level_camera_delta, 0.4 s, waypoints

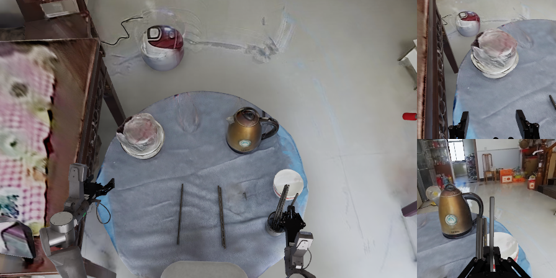R 298 1155 322, 8 8 99, 99 8 -9, 6. L -374 1093 408, 17 59 79, 98 -3 -19, 70. Camera 1358, 0 89 46, 100 0 0

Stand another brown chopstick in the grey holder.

R499512500500500500494
